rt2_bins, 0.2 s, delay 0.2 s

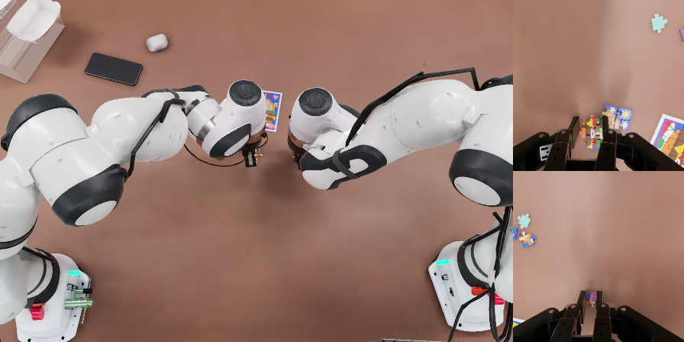R 322 -114 27, 6 0 -100, -100 -5 -6, 17. L 333 20 16, 0 0 -100, 99 11 0, 29. Camera -187 17 1302, 34 -1 -94, -3 -100 0

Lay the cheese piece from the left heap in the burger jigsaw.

0 128 128 128 128 128 128 205 128 128 132 128 128 128 168
